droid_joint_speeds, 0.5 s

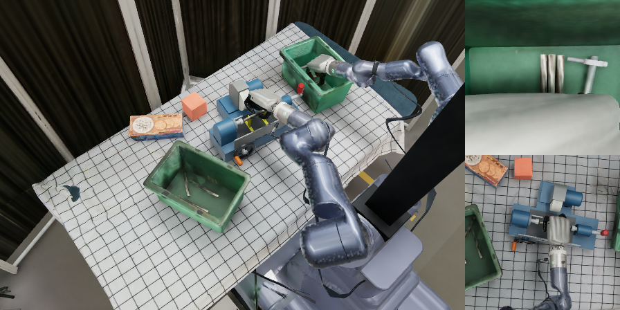R joints 41 -81 34 -60 2 26 -88, 526 -411 45, -2 18 -98, 98 -18 -6, 20, tips -12 96 115, -28 114 142, -27 72 89, -41 85 76, -54 84 63. L joints -121 -114 -4 -52 -36 68 67, 508 -69 134, 20 0 -98, 95 -24 20, 24, tips 1 99 112, 18 122 136, 22 85 85, 38 88 75, 62 88 84. Camera -26 490 1081, 41 -34 -85, -63 -77 0

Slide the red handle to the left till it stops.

[0.26, 0.45, -0.20, -0.46, 0.62, 0.23, -0.19, 0.70, -0.001, -0.001, 0.002, 0.000, 0.003, 0.001, 0.000, 0.000, 0.000, 0.000, 0.000, 0.000, 0.000, 0.000, 0.000, -0.06, 0.25, 0.11, -0.50, 0.08, 0.01, 0.12, 0.68, 0.000, 0.000, 0.000, 0.000, 0.000, 0.000, 0.000, 0.000, 0.000, 0.000, 0.000, 0.000, 0.000, 0.000, 0.000]
